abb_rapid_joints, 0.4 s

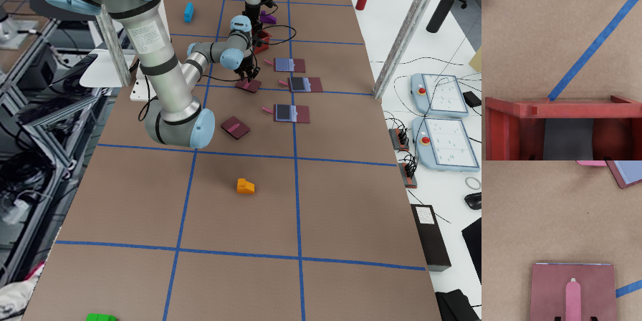R joints 23 -51 93 -78 103 8, 381 -13 59, 8 20 -98, 92 -38 0, 31. L joints -37 -100 -109 -102 -115 -103, 393 339 59, 0 0 -100, 62 -79 0, 66. Camera 407 -1153 1001, -2 59 -81, 100 6 1
T_ROB_R: MoveAbsJ [23.3,-51.1,93.2,-77.8,103.4,8.4], vmax, fine, tool0;
T_ROB_R: g_MoveTo 30.9;
T_ROB_L: MoveAbsJ [-36.5,-99.9,-108.6,-101.8,-114.9,-103.1], vmax, fine, tool0;
T_ROB_L: g_MoveTo 65.9;

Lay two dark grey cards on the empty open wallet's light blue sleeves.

T_ROB_R: g_MoveTo 31.4;
T_ROB_L: MoveAbsJ [-35.9,-100.1,-106.7,-103.8,-114.5,-103.6], vmax, fine, tool0;
